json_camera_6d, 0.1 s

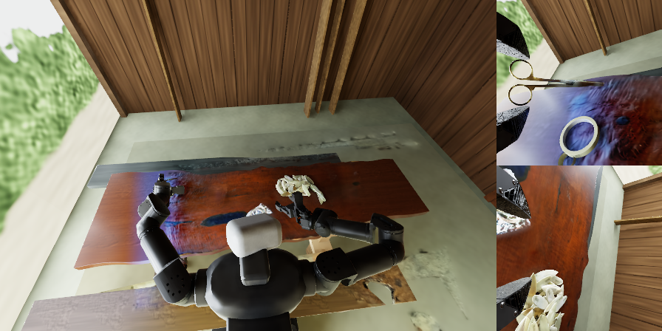R 208 203 1233, -30 -25 92, 93 -29 22, 79. L -585 106 1372, -39 -19 90, -13 98 15, 63. Camera 1306, -2 -63 -78
{"right": {"position": [0.208, 0.203, 1.233], "rotation": [-0.211, -0.923, -0.323, 0.931, -0.290, 0.222], "gripper": 0.079}, "left": {"position": [-0.585, 0.106, 1.372], "rotation": [0.910, 0.061, 0.411, -0.133, 0.980, 0.150], "gripper": 0.063}}

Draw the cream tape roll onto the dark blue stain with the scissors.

{"right": {"position": [0.208, 0.203, 1.233], "rotation": [-0.212, -0.922, -0.324, 0.930, -0.292, 0.222], "gripper": 0.080}, "left": {"position": [-0.585, 0.107, 1.372], "rotation": [0.741, 0.509, 0.438, -0.539, 0.840, -0.063], "gripper": 0.023}}
